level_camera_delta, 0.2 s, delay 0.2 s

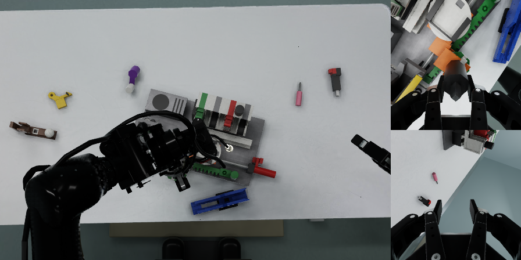R 369 1040 189, -56 50 66, -57 -81 13, 50. L -51 1135 149, 0 100 0, 41 0 -91, 37. Camera 1243, 0 98 21, 100 0 0

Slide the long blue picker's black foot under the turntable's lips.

R500500500500500500499 L500499501500500499515
